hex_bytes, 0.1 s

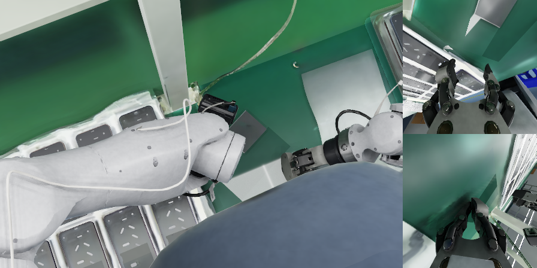R 174 1059 120, -68 71 -19, -70 -71 -12, 0. L 7 1003 117, -1 100 0, 93 1 -36, 60. Camera 1068, 0 98 18, 100 0 0

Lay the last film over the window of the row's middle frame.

800800800800800800FFF89482E816809800876804
